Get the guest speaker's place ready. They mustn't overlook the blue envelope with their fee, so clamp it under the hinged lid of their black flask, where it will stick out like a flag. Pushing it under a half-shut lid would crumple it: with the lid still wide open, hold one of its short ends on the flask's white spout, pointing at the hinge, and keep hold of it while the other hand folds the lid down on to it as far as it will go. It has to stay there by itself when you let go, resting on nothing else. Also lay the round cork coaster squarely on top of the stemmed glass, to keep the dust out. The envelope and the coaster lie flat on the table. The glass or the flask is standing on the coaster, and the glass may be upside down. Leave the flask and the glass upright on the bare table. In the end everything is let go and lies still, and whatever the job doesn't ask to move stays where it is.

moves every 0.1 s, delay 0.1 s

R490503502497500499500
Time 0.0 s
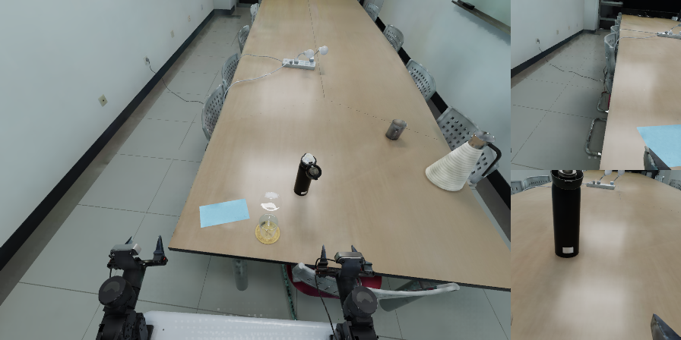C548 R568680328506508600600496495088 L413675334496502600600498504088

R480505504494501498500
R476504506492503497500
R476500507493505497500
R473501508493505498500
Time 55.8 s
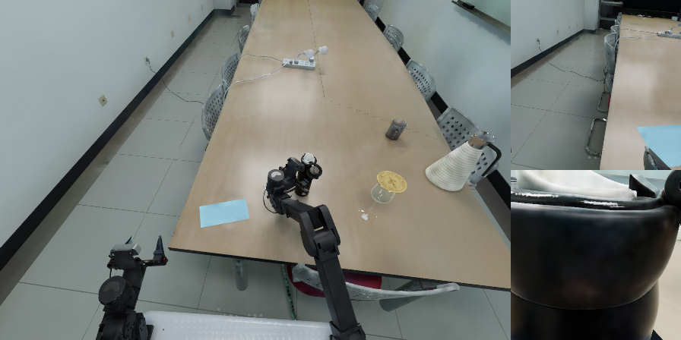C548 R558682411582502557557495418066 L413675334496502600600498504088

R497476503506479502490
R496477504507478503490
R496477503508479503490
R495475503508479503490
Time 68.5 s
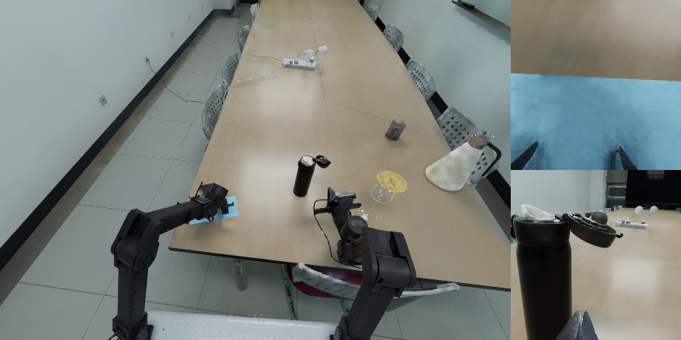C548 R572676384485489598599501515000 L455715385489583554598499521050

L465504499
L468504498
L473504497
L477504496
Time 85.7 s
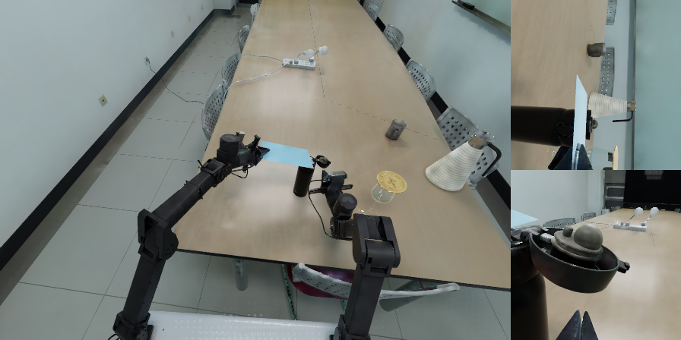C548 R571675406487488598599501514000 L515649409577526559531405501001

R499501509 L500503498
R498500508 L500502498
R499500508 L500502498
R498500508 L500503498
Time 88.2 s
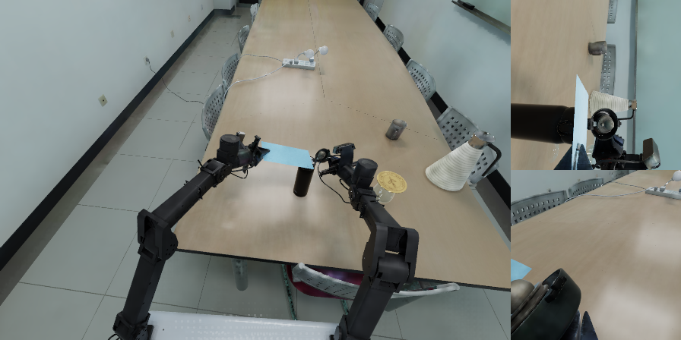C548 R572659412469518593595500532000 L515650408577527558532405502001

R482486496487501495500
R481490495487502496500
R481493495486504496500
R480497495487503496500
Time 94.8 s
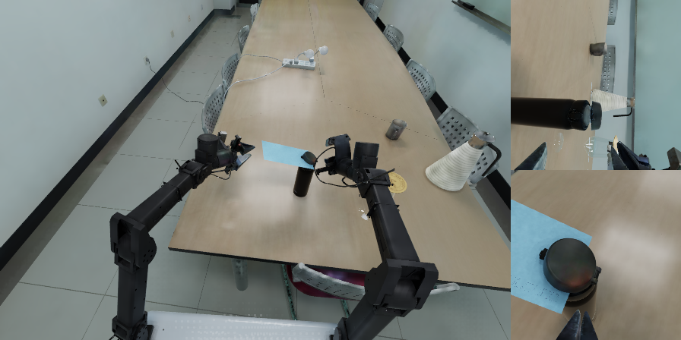C548 R564648394475552581596500529000 L499646404577527558532405502039

L499496499
L499496499
L499497499
L500497499
L500498499
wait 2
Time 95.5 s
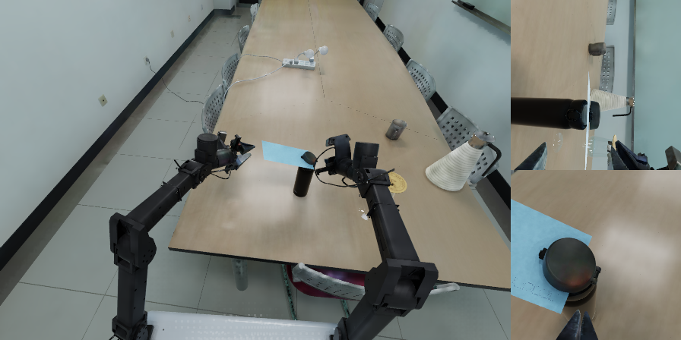C548 R564648394475553581596500529000 L499645403577527558532405501039

hold
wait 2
R499500500500500500540
R499500500500500500540
R500500500500500500530
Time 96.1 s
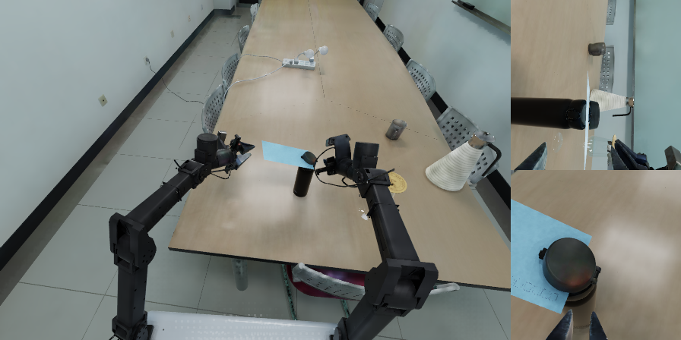C548 R564648394475553581596500529019 L499645403577526558532405501039

R500500500500500500510
hold
hold
hold
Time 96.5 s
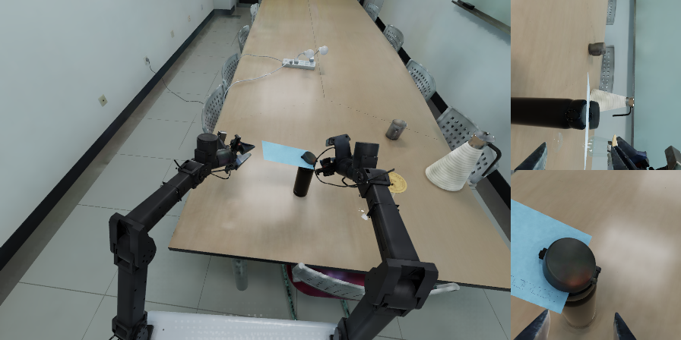C548 R564648394475553581596500529039 L499645403577527558532405501039

hold
hold
hold
hold
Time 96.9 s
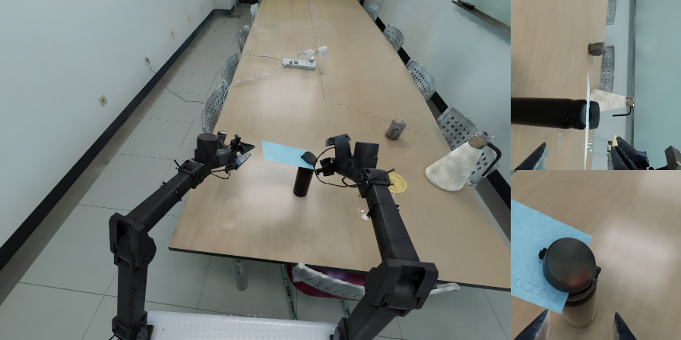C548 R564648394475553581596500529039 L499645403577527558532405501039

hold
hold
hold
hold
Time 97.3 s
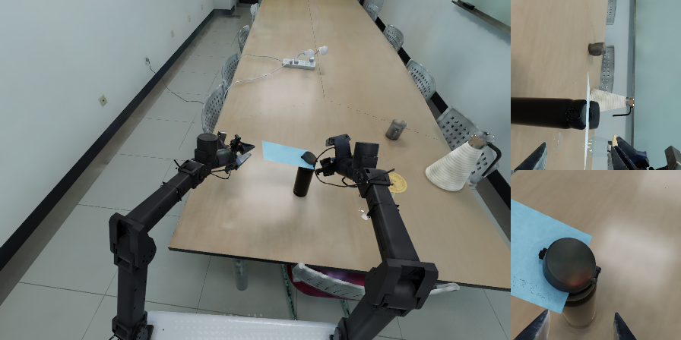C548 R564648394475553581596500529039 L499645403577527558532405501039

hold
hold
hold
hold
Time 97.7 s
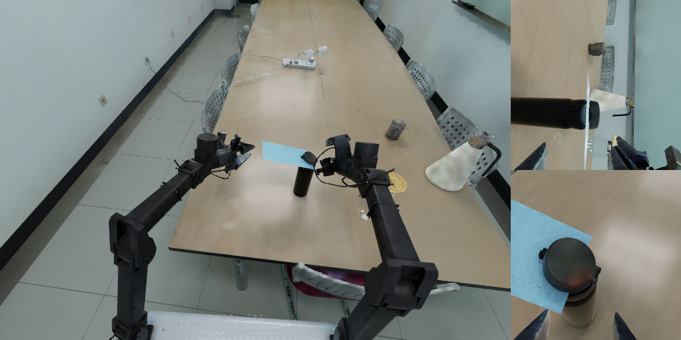C548 R564648394475553581596500529039 L499645403577527558532405501039

done
